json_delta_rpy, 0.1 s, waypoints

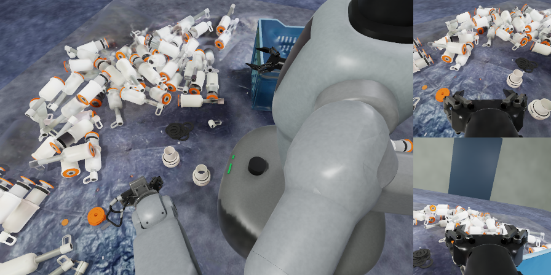R 257 -469 369, 98 -19 -10, -17 -97 20, 96. L 459 211 254, 57 -40 -72, -59 -81 0, 96. Camera 120 460 1028, 21 -55 -81, -94 -35 0

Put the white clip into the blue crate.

{"right": {"position": {"x": 46.6, "y": 68.7, "z": -28.3}, "rotation": {"roll": -8.7, "pitch": 5.4, "yaw": 13.9}, "grip": 0.96}, "left": {"position": {"x": 0.1, "y": 0.0, "z": 0.2}, "rotation": {"roll": -0.1, "pitch": 0.0, "yaw": 0.0}}}
